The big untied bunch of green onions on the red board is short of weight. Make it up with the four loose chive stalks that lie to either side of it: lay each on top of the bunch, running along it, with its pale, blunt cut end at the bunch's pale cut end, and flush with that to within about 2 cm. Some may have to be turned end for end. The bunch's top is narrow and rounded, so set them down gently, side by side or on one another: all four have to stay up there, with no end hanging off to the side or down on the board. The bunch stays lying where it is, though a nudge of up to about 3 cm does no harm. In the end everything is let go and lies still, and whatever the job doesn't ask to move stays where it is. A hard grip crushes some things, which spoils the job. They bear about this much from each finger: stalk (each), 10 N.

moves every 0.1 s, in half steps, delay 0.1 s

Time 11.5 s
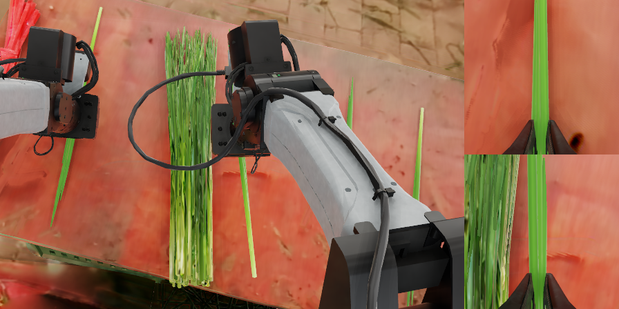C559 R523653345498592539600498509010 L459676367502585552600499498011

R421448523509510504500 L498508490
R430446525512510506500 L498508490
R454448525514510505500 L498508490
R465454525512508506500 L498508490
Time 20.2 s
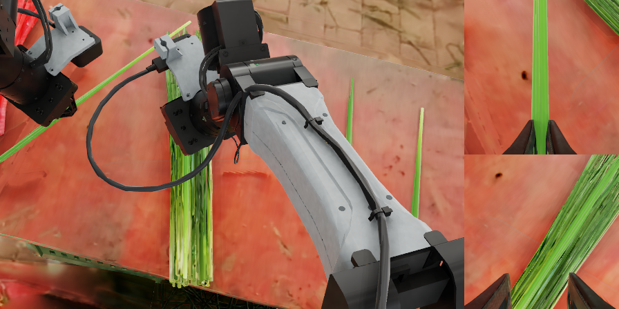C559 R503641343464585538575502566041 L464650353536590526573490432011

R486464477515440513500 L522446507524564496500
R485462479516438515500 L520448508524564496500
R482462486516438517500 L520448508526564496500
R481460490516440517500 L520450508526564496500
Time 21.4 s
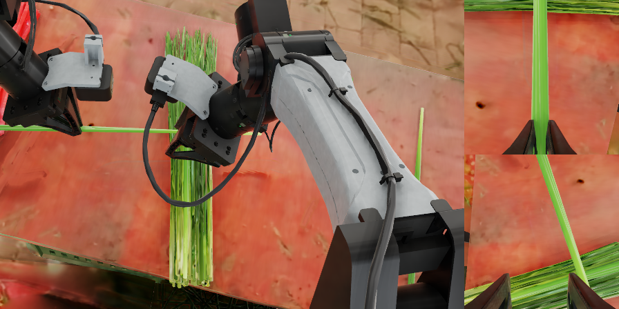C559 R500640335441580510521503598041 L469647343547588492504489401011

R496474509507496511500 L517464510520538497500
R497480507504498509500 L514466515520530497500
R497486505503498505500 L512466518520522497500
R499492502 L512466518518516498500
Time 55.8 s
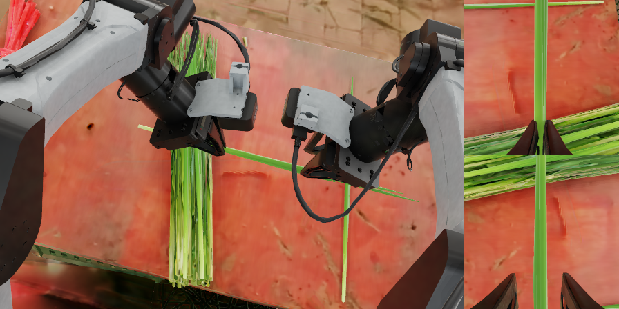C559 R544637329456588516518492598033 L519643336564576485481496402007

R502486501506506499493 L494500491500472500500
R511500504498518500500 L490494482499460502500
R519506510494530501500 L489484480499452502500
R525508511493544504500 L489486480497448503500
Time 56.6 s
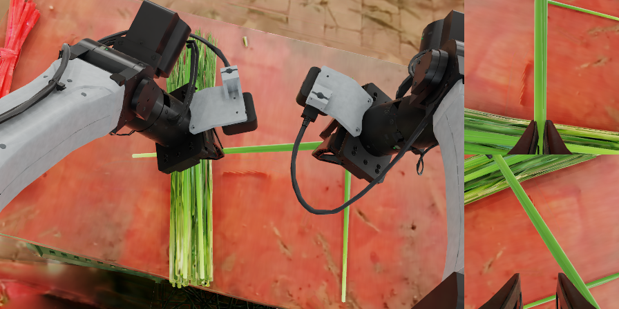C559 R549632333462587531545487589027 L518644335564575514523498403007

R541514507487560507500 L481498488495440505500
R543514506489560507500 L479500489497440505500
R543514506489562507500 L476502493497438503500
R540512505489562507500 L474502494499438502500
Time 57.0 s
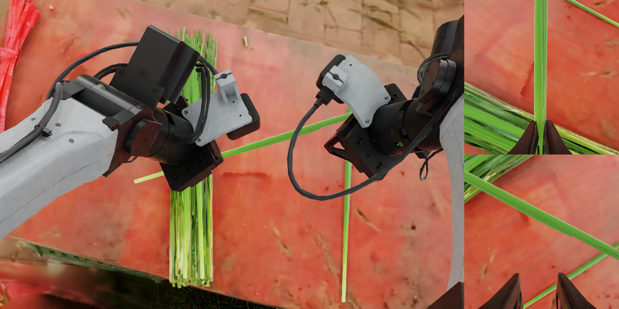C559 R554632335468587538564490576027 L517643333558576527545497411007

R541512507489562507500 L474500496499438504500
R543512506489562507500 L474500496501438504500
R545514506491562506500 L473498498503436503500
R546514506491562506500 L469498499503436503500
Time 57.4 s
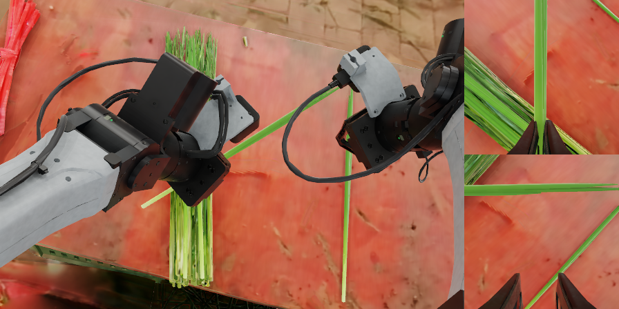C559 R559632338478587545584493554027 L515644331546578541569497428007

R546514506493564506500 L467496499504436501500
R546514506493564506500 L467496499505436503500
R546514506494564508500 L465498498505434503500
R546532506496564507500 L465496498505434503500
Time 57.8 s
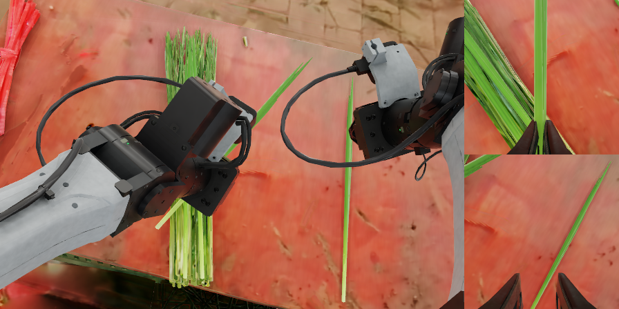C559 R563632340487587548594496532027 L514644330535579550584497446007

R549552507496564507500 L466492502507434503500
R545578500493560506500 L468488505509438502500
R543592498493556506500 L476482510510440500500
R536588494491546504500 L481482515512450499500
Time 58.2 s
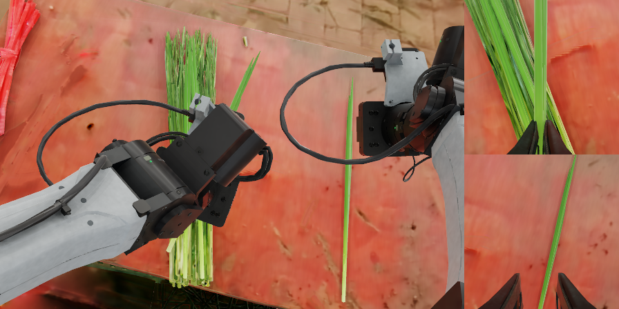C559 R569639343499584554600498504027 L510646327516581556597499474007

R529596491489536505500 L483482514512454499500
R525606494489530505500 L482482510512456499500
R518608490487524505500 L486482509512462499500
R513604485484518504500 L489484513512468499500
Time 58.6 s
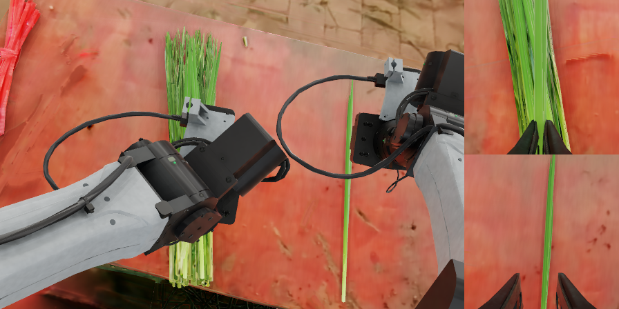C559 R572648344504584554600500492027 L508646326506581558600500491007

R511588487488514501500 L491486512511476502500
R511582487490510500500 L491488512511482502500
R509576486488508501500 L492488510511486502500
R507564486488508501500 L492496510511490502500
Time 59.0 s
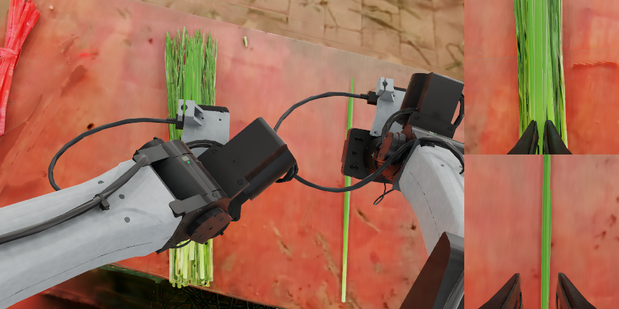C559 R572657344506585553599501489027 L507646327500580559600499502007

R507552488490508500500 L494502510509494504500
R507546488490508500500 L494508510509496504500
R507546488490508500500 L491514506508496506500
R507546488490508500500 L486518503506496507500
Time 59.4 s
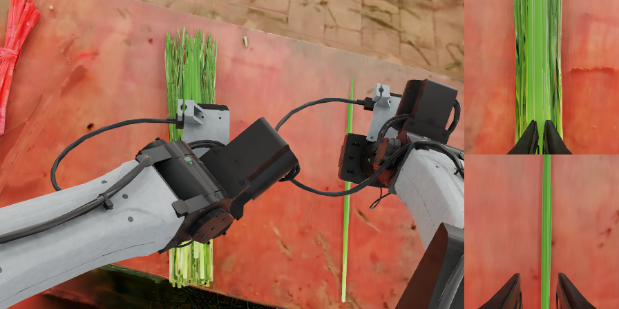C559 R572660344506585553599501488027 L508646328501579561600497503007

R507544486490506500500 L484524502504496509500
R507542486490506500500 L484524502506496509500
R507540488490506500500 L484520502506498509500
R507538488490506500500 L484514500504498509500
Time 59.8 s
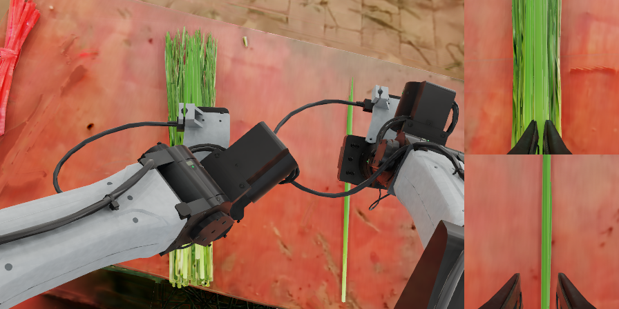C559 R572661344506585552599501488027 L509648328501579561600496504007

R507538488492506500500 L484508500504498509500
R506532488492506500500 L486508501506498509500
R506518492496506499500 L486508501506498509500
R505506497 L484508502506498509500
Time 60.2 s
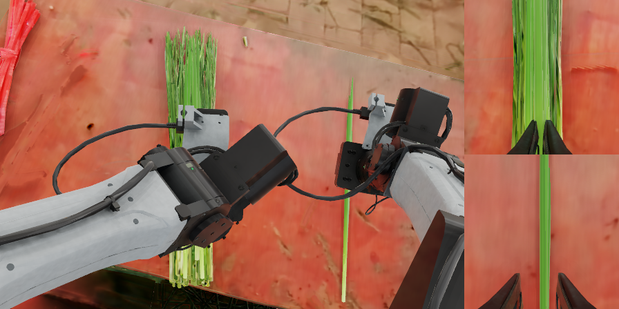C559 R573665342506587549599500487027 L508648328500579561600497504007

L486506501504498507500
L492502502
L496500501
hold
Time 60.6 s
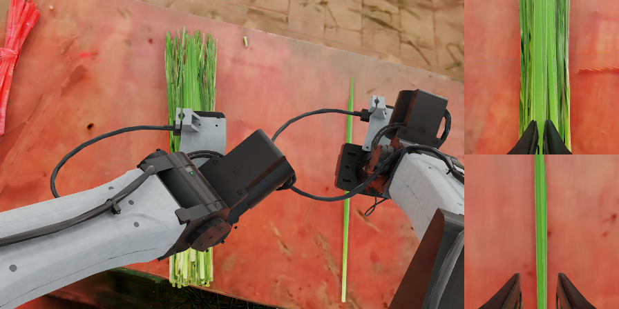C559 R573666342507587549599500485027 L507649328497578563600500505007

hold
hold
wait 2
R500500500 L502504500
R502504500 L504508501
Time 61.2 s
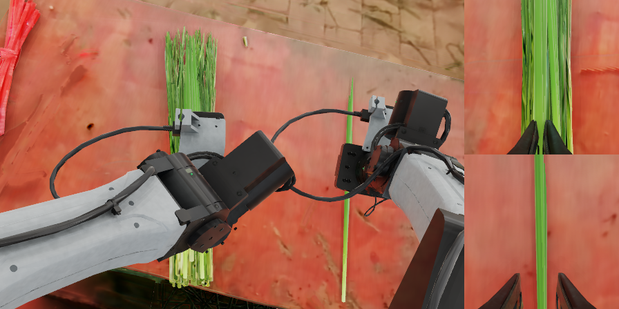C559 R573666342507587549599500485027 L506649328497578563600500505007

R504516499 L504520499
R504530499 L504532499
R501542498 L500538498
R499546494 L497534497
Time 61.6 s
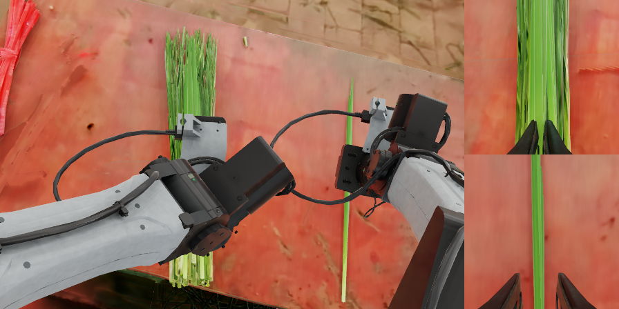C559 R574669342508586550599499485027 L507653328497578563600500505007

R499540494 L497528497
R499524496 L500516498
R499520496 L500510500
R498520499 L500506500
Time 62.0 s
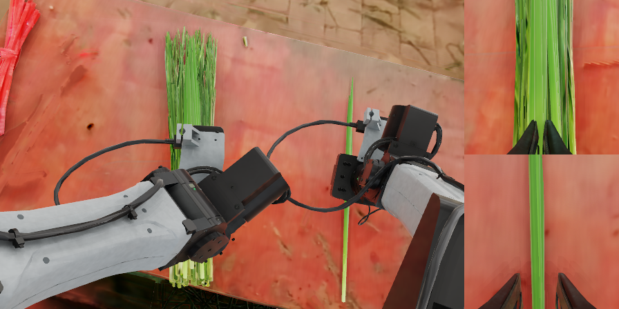C559 R574673342508586550599500484027 L507657328497578563600500505007

R498524499 L500506500
R497526497 L500508498
R497522497 L500506500
R498518499
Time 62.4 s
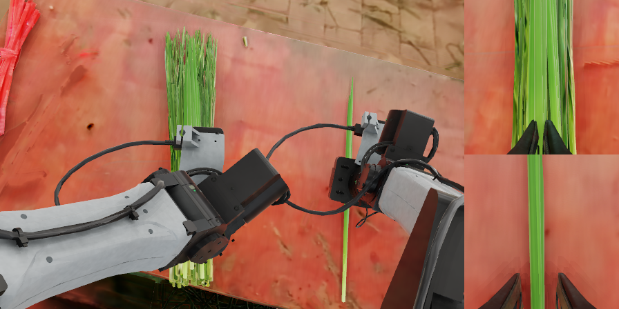C559 R574676342508586550599500484027 L507658328497578563600500505007

R498516499
R498512499
R497510497
R498510499
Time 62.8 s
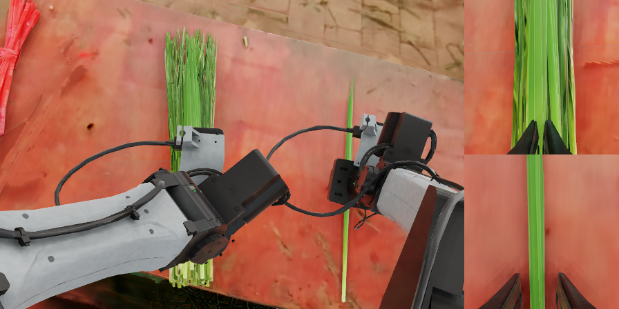C559 R574676342508586550599500484027 L507658328497578563600500505007

R498510499
R497510497
R497510497
R497510497497500503482
R497508497497500503482
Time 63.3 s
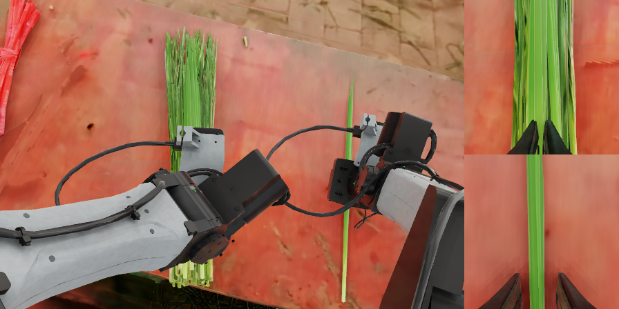C559 R574676342508586550599500485021 L507658328497578563600500505007

R499508496496500501493
R501508496
R501508496
R501508496
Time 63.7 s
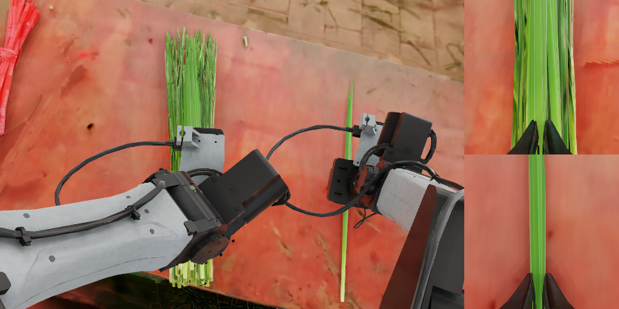C559 R574676342507586550599501485009 L507658328497578563600500505007

R501508496
R501506496
R501508496
R501506496
R501506496
R501508496
R501506498
R501508496
R501506496
R501508496
R501506496
R501508496
R501508496
R501506496
R501508496
R502494500500500498500 L500500500500500500510
R502480501501500498500 L500500500500500500510
R505466505505500497500 L500492500501500498506
R507450511511500495500 L502486501503500495500
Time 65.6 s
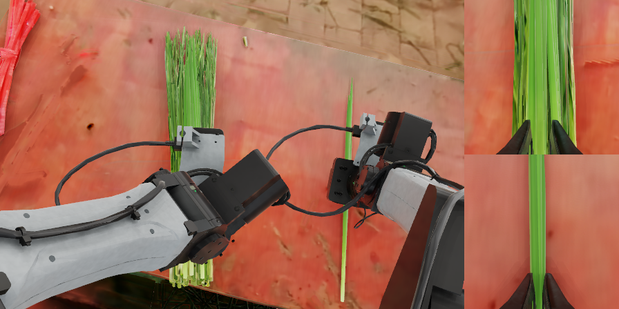C559 R574676342507586550599501485009 L507658328497578563600500505016

R507422513511500495500 L502468501506500490500
R507394513511500495500 L505452503511500485500
R497360523517500492500 L505430503516500480500
R491332539524498490500 L505418503517500477500
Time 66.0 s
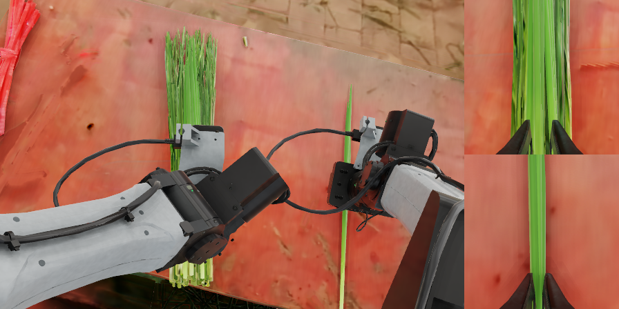C559 R572673338505590542599502484009 L508654328501576565600495504016

R494352545526498490500 L500440502513500485510
R473370543525496492500 L494462501506500490510
R450388532518494496500 L488476503503500495505
R433382530518494496500 L488476501
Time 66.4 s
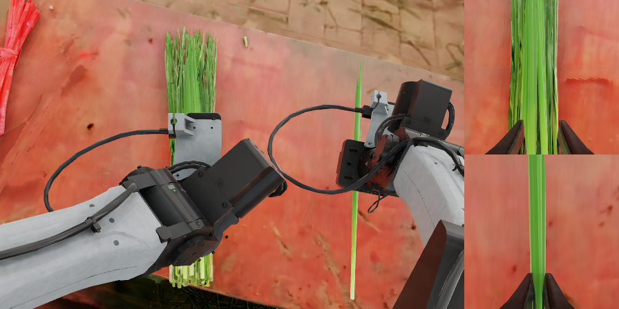C559 R569661339506590542599500486009 L508648328506573568599489504026

R449384537523496495500 L486478501
R445392536524498496500 L464478504498504500500
R433406528520498497500 L442476507495508503500
R418412527516496498500 L430472508493510504500
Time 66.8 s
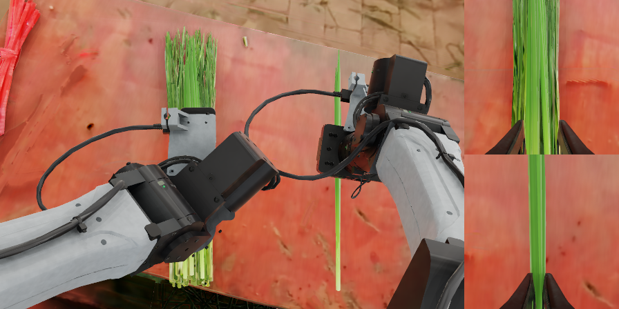C559 R561655341505591542599500489009 L505646329506573568599488504026

R412414529518494498500 L426478509491516504500
R415420530520496499500 L424488508489518507500
R416430526518498500500 L421496504487522507500
R415434522516498500500 L425498503487524507500
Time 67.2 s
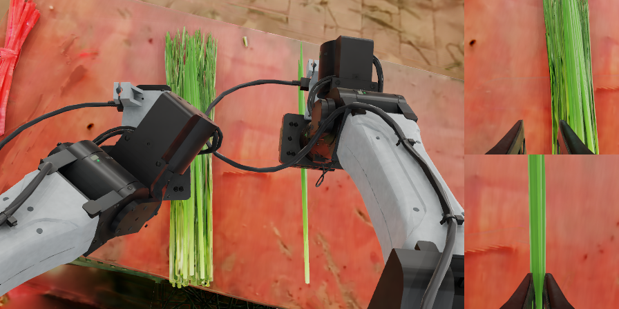C559 R547652342503592540600499495009 L492643333505576564599490504026

R413438524515498501500 L425496503489526507500
R413444524513498501500 L429496502489528507500
R411452525511498504500 L429496502489528507500
R410460521509498504500 L429494504491530506500
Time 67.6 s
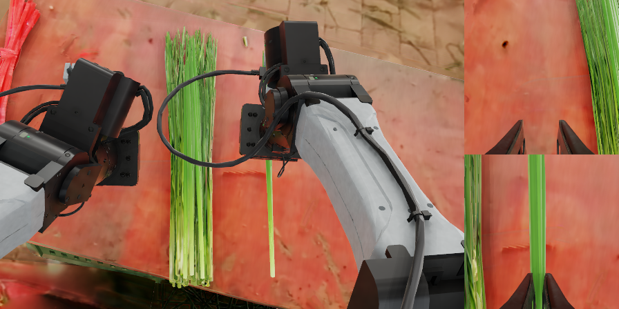C559 R533649343502592540600498499009 L477644335506581558600493500026

R410460521509498504500 L432488508493530506500
R410458521509498504500 L437482513495530505500
R415456522511498504500 L446476517497528505500
R423456520511498504500 L456474521501526504500
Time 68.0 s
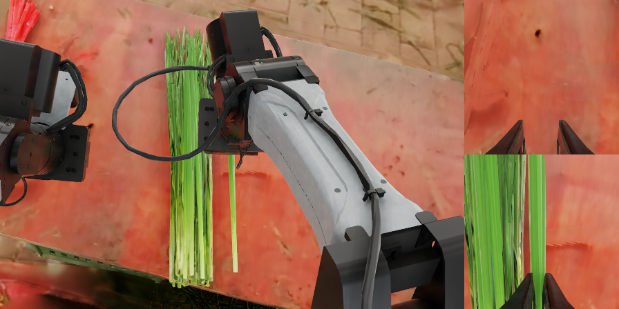C559 R519649343501593536600498503009 L462646335506586550600497493026

R447458519511500504500 L477476516503522503500
R459464518512502506500 L487476513504518501500
R465472518514502505500 L491476512504514501500
R469480516514500505500 L491476512504510499500
